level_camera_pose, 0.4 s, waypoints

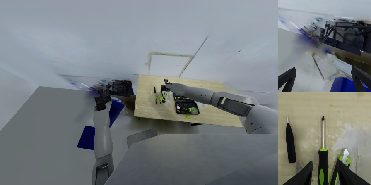R 297 823 483, 5 91 40, 100 -1 -9, 41. L -361 724 337, -31 63 71, 95 16 27, 89. Base. Head -15 62. Camera 911, 0 88 47, 100 0 0
R574706371505591540600499491041 L410681334469563571595516527089 B500500500 E500500

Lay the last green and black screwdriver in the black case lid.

R574708371504591540600499491041
